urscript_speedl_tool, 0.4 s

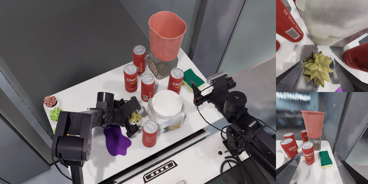R 250 849 583, -41 14 90, 91 -6 42, 87. L -17 1008 497, 63 72 30, 43 -1 -90, 87. Camera 1035, 0 85 53, 100 0 0

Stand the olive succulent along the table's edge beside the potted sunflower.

speedl(in_tool([0.000, 0.000, 0.000, 0.00, 0.00, 0.00]), a=5) # right
rq_move(2) # right
speedl(in_tool([-0.005, 0.001, 0.007, -0.01, 0.00, 0.01]), a=5) # left
rq_move(122) # left
